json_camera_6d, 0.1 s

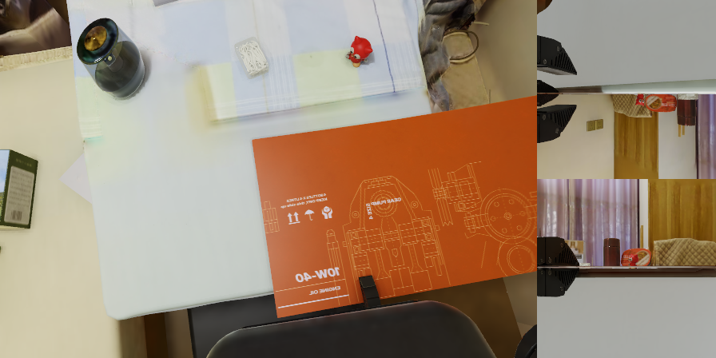R 196 209 745, -16 -97 20, 0 20 98, 2. L 3 307 729, 49 -85 20, 1 -22 -98, 39. Camera 774, 0 -20 -98
{"right": {"position": [0.196, 0.209, 0.745], "rotation": [0.988, -0.152, 0.035, -0.004, 0.203, 0.979], "gripper": 0.002}, "left": {"position": [0.003, 0.307, 0.729], "rotation": [-0.874, -0.477, 0.092, 0.015, -0.216, -0.976], "gripper": 0.039}}

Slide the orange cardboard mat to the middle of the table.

{"right": {"position": [0.196, 0.209, 0.745], "rotation": [0.988, -0.153, 0.034, -0.002, 0.201, 0.980], "gripper": 0.000}, "left": {"position": [0.023, 0.267, 0.733], "rotation": [-0.875, -0.475, 0.093, 0.007, -0.203, -0.979], "gripper": 0.039}}
